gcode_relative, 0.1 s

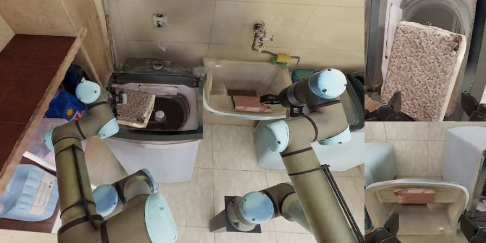R 367 -363 415, 46 1 -89, 1 100 1, 88. L 421 327 270, 46 1 -89, -88 -13 -46, 88. Camera -138 5 1059, 53 0 -85, 4 -100 2

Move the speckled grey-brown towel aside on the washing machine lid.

T2 G91 G1 X0.3 Y1.6 Z-11.2 A0.5 B0.7 C-2.7 S87.6
